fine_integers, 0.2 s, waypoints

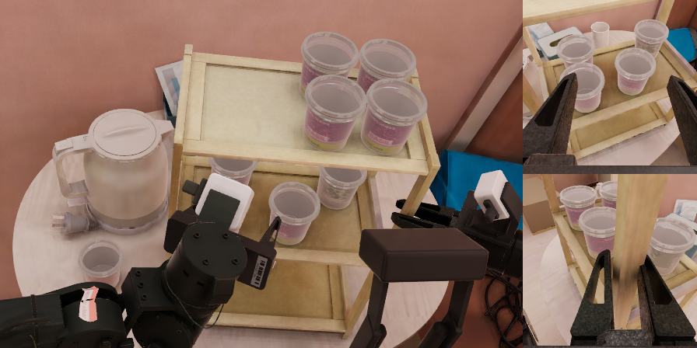R 215 -117 325, 58 80 -13, 81 -59 0, 21. L 182 100 377, 84 -49 -25, -50 -87 1, 73. Camera -250 218 954, 64 -19 -75, -14 -98 13
21478,-11656,32495,-17799,-9093,-15638,2111,18190,9956,37666,21799,-5791,16901,7277

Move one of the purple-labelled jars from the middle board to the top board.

21498,-11720,32525,-17893,-9030,-15658,1218,20310,10664,31666,22838,-3756,18083,7376
